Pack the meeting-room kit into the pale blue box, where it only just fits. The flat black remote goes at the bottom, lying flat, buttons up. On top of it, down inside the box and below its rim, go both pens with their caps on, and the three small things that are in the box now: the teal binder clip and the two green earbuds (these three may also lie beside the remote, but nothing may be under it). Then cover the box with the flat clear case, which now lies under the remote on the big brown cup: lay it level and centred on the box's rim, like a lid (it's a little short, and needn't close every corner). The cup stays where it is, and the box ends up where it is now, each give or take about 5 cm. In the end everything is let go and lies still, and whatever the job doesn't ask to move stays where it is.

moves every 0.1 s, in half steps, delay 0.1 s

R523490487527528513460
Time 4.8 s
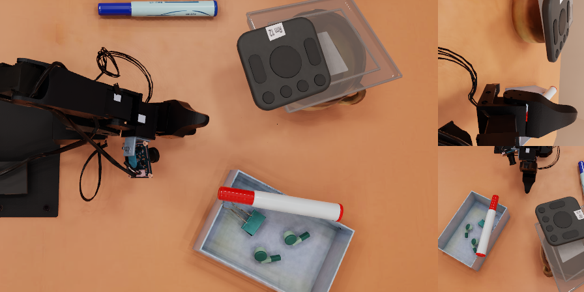C576 R529669277581558492557419489077

R543482472555560527460
R552474463557572525460
R548474460553574523474
R546472456549576520488
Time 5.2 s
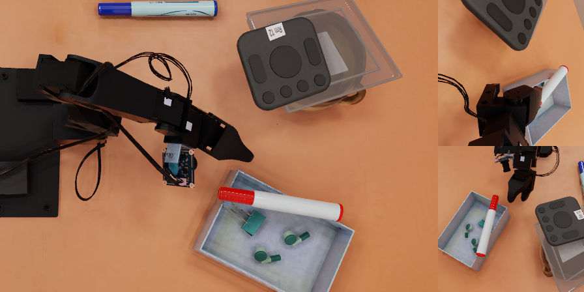C576 R538665272561578486552447433035

R544472454545578520495
R541472450541580518500
R539472446537582518500
R528496455531568524500
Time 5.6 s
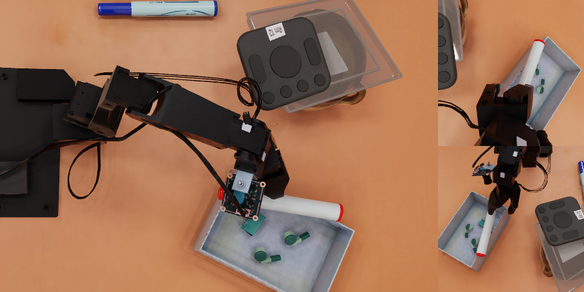C576 R547659263538592486510481402030

R522520463528558531500
R511516477513530517500
R503504488502512502500
R496498492500506500500
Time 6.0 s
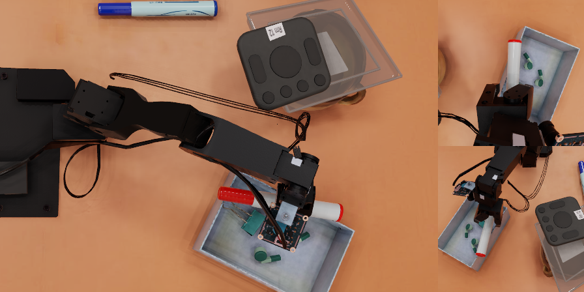C576 R550662259522597490489492401030

R496500494502506502500
R496500494502506500500
R496500494
R494498496500506500500
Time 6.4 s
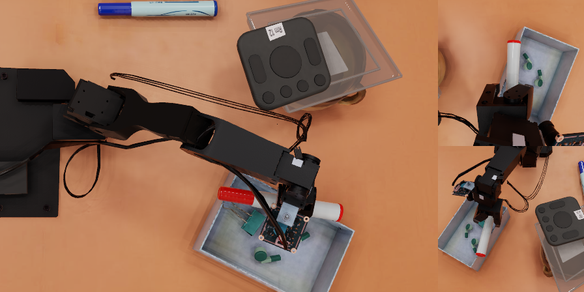C576 R550662258521597490488493401030

R496500498
hold
hold
hold
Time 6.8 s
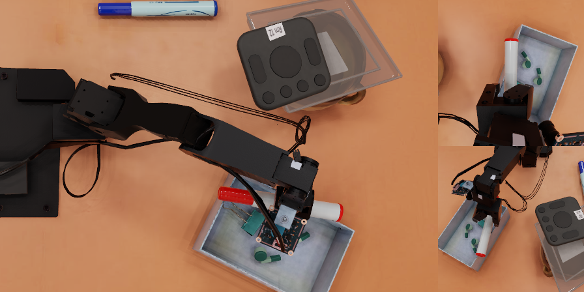C576 R550662258521597490487493401030

hold
R500510498500502502500
R498518496
R496522498
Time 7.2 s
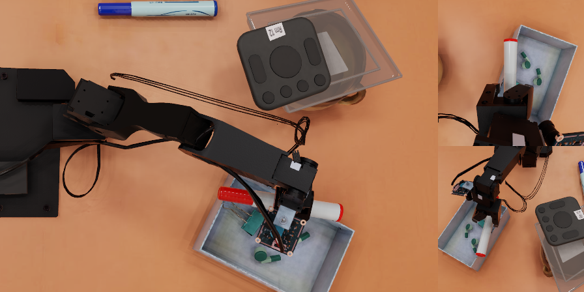C576 R550664258521597490486493401030

R498522500
R500512502
hold
hold
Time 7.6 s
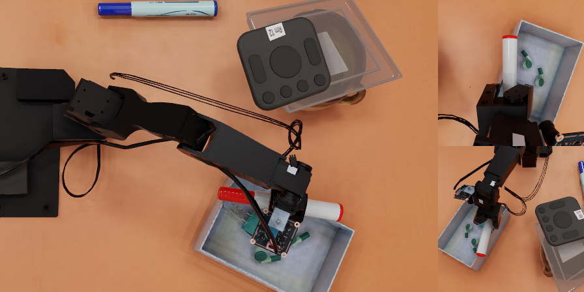C576 R549666258520597490486493401030

hold
R500500500500500500469
R500500500500500500469
R500500500500500500477
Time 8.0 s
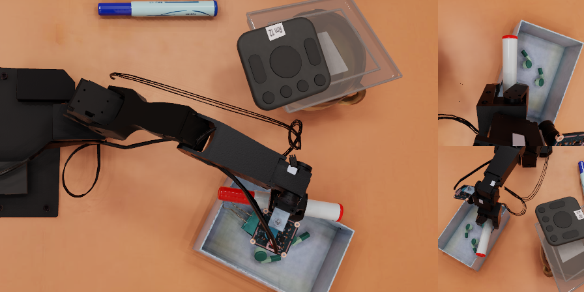C576 R549666257521597490485493401016

R500500502500498502484
R500500500500500502484
R500500500500500500484
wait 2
R489484519
R476468541504498500490
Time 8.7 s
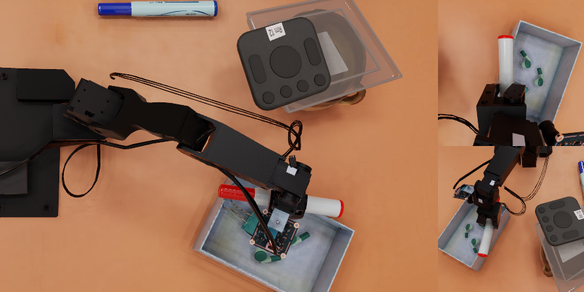C576 R547665260519598491484494401016

R449490562504498500490
R424518572506500500490
R421554564508498506490
R432572547506498504490
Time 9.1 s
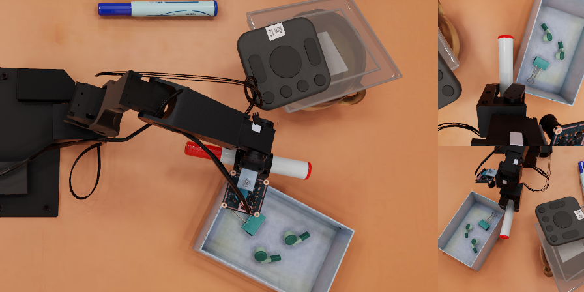C576 R535670272520598495484498401016

R459566524504498506490
R484548507502496506490
R498524502
R496508502
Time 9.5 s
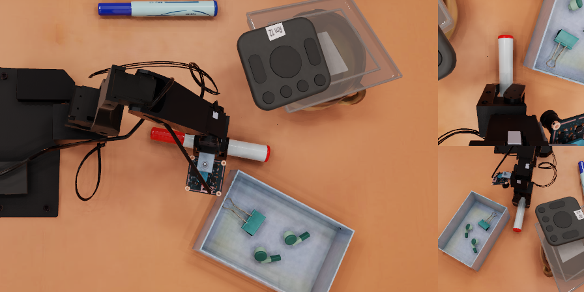C576 R532678273519598496484499401016

hold
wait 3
R500502502500500502522
R500502502500500502522
R500500500500500500519
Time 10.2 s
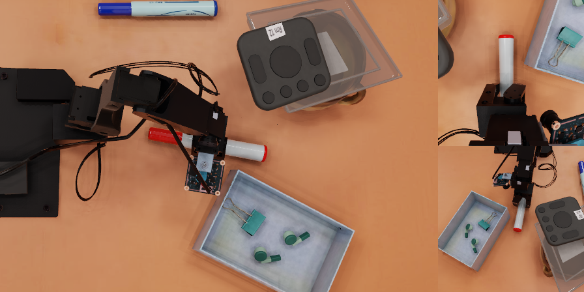C576 R532678274518598496485499401031

R500500500500500500510
hold
hold
hold
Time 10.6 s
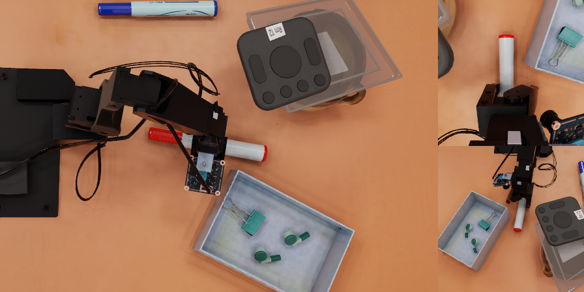C576 R532678274518598496485499401037

hold
R500472502500498498500
R502444502500498496500
R516418491498506492500
R521406483500516496500
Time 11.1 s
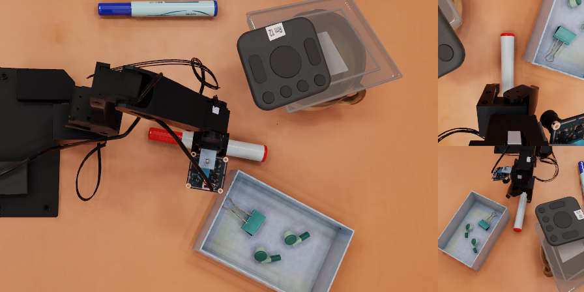C576 R532666273513599497484499401037

R544436452502538502500
R562474423505558510500
R552514417506556508500
R544532412500554498500
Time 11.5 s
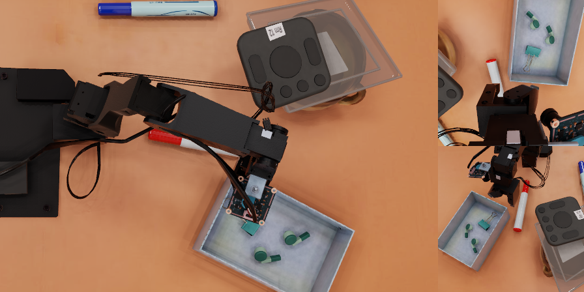C576 R542661262509600495455500411037

R521562443506534508500
R507580470507516512500
R499552488505508510500
R496512496502504504500
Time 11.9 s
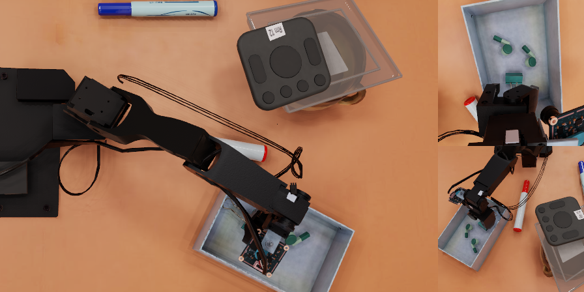C576 R544675254499600500442499419037

R498498496
R498498496
R498498496
R498500496
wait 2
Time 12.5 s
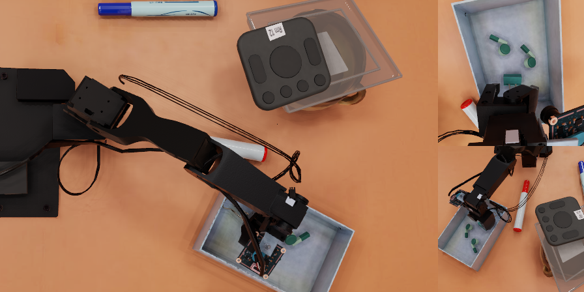C576 R544675254499600500441499419037

hold
R500510498
R502522498502500502500
R498526502504500506500
R498526502
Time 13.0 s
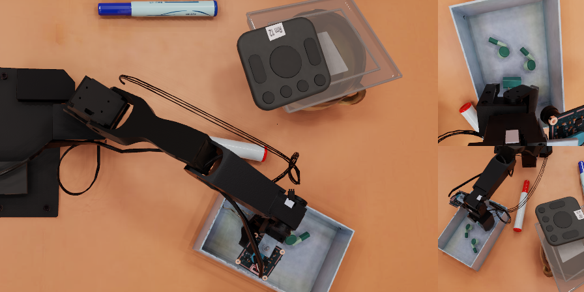C576 R545677253502600498441500420037

R498514500
R496508502
R498506502
R498504502
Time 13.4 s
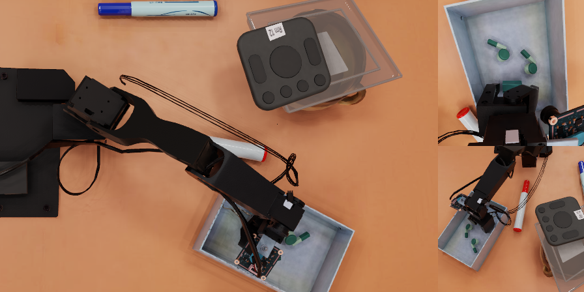C576 R545678253502600498441500420037

R498504502
R498504502
R498504502
hold
hold
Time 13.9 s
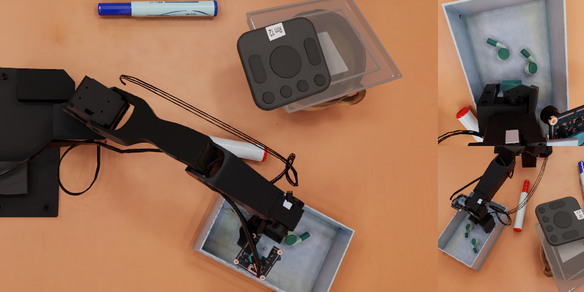C576 R545678253501600499441499420037

hold
R500500500500500500462
R500500500500500500462
R500500500500500500470
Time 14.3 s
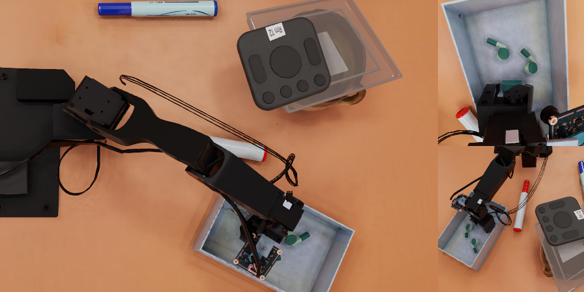C576 R545679253501600499440499420026

R500500500500500500475
R500500500500500500475
R500500500500500500475
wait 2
R502478498498486496490
R504456496496472494490
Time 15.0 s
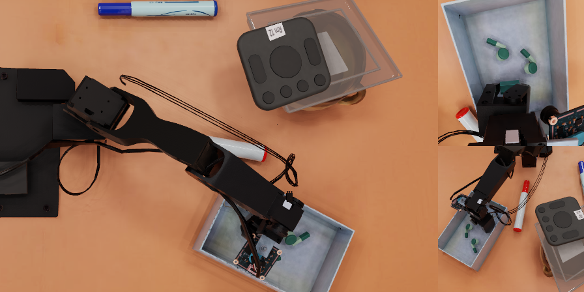C576 R544677253499600500446499416026

R506466494494440494490
R508482490494412492490
R500492494500408502490
R496492496502408504490
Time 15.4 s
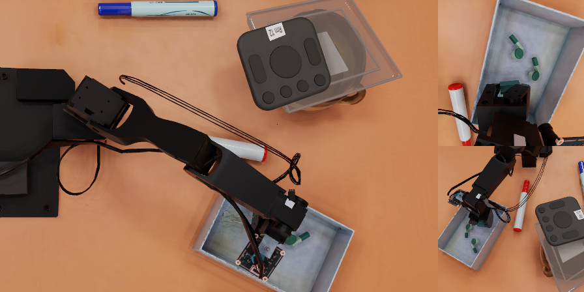C576 R545674253500600499501499400026

R488494499508408508490
R480496505513410513490
R476500507514412507490
R474506509512414503490
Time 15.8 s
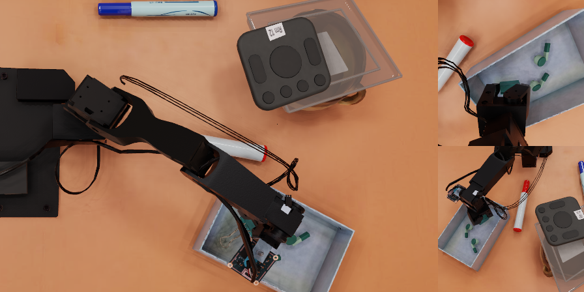C576 R541674253492600505568509427026

R484518505508454500490
R492530502504492502490
R496520500
R498506502
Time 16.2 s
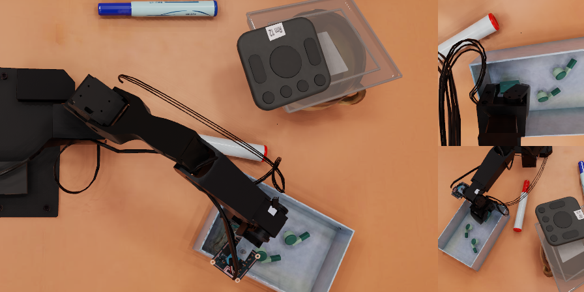C576 R539678254490599506581512443026

hold
hold
R500500498500500500514
R500500498500500500505
hold
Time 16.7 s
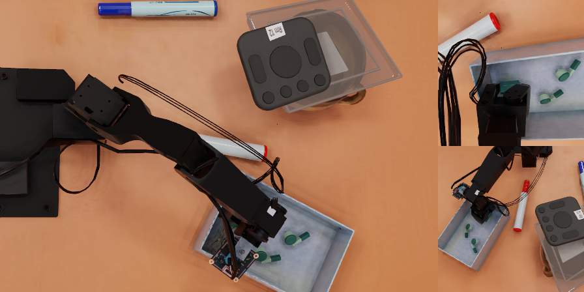C576 R539679254489599507581513443031

hold
hold
hold
R506476500494510494500
R514454501489520487500
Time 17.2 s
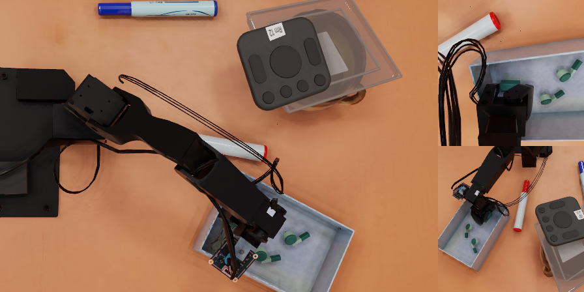C576 R539676254491599506578511438031

R532466492476548469500
R545488484470574452500
R547498488481576449500
R545504490491576447500
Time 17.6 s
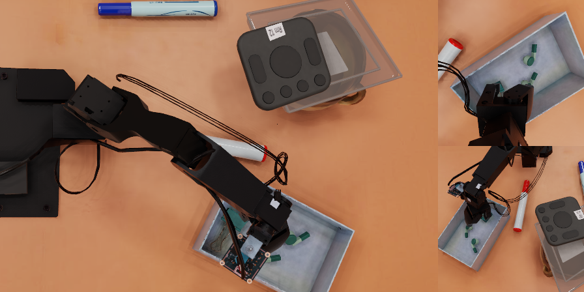C576 R548673250525595484528477407031

R545502490499572442500
R545500490507570438500
R524504499506536466500
R506504506
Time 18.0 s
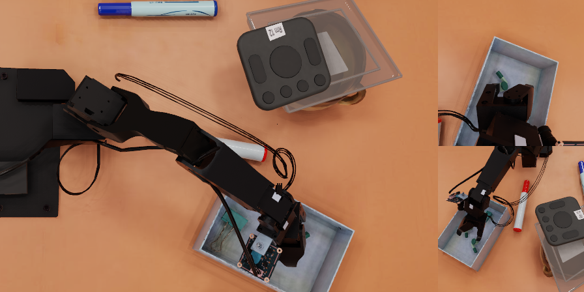C576 R555672247547584471482477404031

R504502506
R504500506
R502500506
R504500506
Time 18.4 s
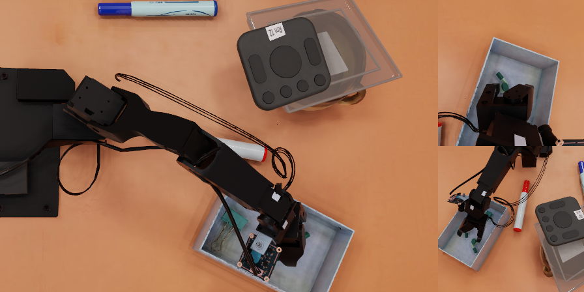C576 R555673247547584472482478404031

R502500504
hold
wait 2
R500512502506508498493
R498524502512516499493
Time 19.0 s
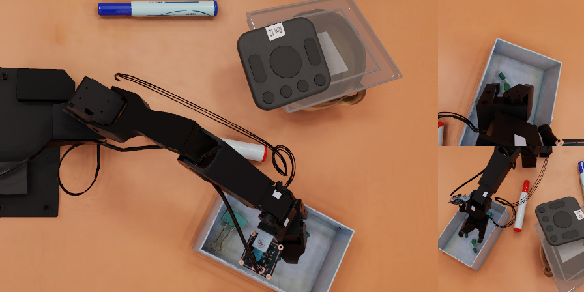C576 R555673248548583472479479404029

R498528502508508502494
R500526502
R500516502
R498508502
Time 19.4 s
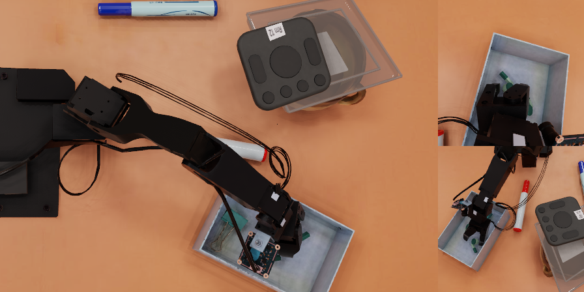C576 R555678248546585473476482404024

hold
hold
R500502500500500500476
R500502500500500500476
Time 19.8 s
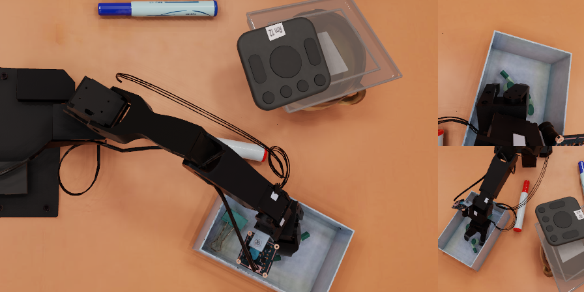C576 R555677248546584473476482405018

R498502500502500502483
R498502500502500502485
R500502500500500500485
R500502500500500500485
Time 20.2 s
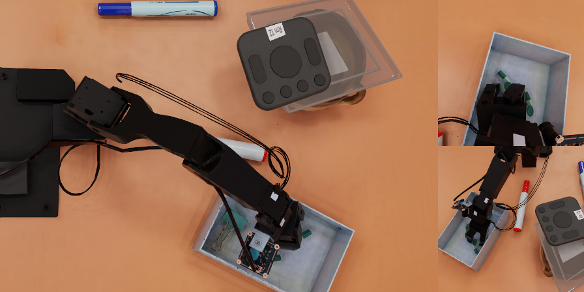C576 R556677248547584472476482405015

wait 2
R496478500496492506490
R492454500493482512490
R480462503485454527490
R474478503478426537490
R472488509484420541490
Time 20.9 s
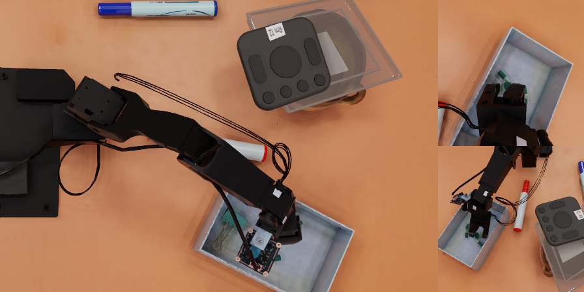C576 R552673251534592480519472406015

R469492512490420540490
R475490519494414536490
R479490525500412532490
R481496525503414526490
